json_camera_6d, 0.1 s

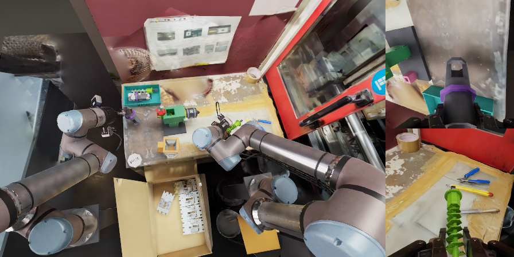R 179 14 950, 47 -6 88, 63 72 -29, 27. L -334 -85 914, 33 -21 92, -93 8 35, 43. Camera 982, 10 -34 -94
{"right": {"position": [0.179, 0.014, 0.950], "rotation": [0.613, -0.693, -0.380, 0.633, 0.718, -0.289], "gripper": 0.027}, "left": {"position": [-0.334, -0.085, 0.914], "rotation": [0.148, 0.974, 0.170, -0.933, 0.081, 0.350], "gripper": 0.043}}

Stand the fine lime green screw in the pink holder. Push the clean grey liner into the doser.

{"right": {"position": [0.118, -0.081, 0.919], "rotation": [0.829, -0.556, -0.056, 0.514, 0.798, -0.316], "gripper": 0.000}, "left": {"position": [-0.326, -0.068, 0.907], "rotation": [0.518, 0.845, -0.135, -0.756, 0.526, 0.389], "gripper": 0.003}}
